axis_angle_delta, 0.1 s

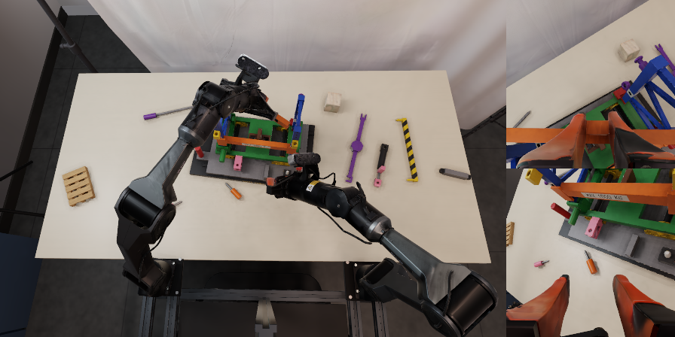R 243 -40 194, 41 60 -69, 26 -80 -54, 45. L 446 7 280, 51 -39 -77, -60 -80 1, 18. Camera 2 -3 980, 33 3 -94, 2 -100 -3

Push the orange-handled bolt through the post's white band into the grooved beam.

right position: -0.7 3.2 -5.8; rotation: -0.63 -0.49 0.60 14.3; gripper: 4.5
left position: 0.3 -0.1 -2.3; rotation: -0.52 -0.68 -0.51 0.8; gripper: 0.0
